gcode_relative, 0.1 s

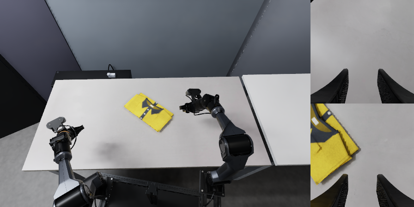R 370 -197 152, 35 33 -88, 16 -94 -29, 36. L 236 443 171, 52 33 -79, 54 -84 0, 36. Camera -136 -2 1013, 54 -1 -84, -3 -100 -1

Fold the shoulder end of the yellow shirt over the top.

T1 G91 G1 X-19.0 Y-20.8 Z3.6 A-2.6 B-2.1 C-2.8 S35.9
T2 G91 G1 X0.0 Y0.0 Z0.0 A0.0 B0.0 C0.0 S36.5
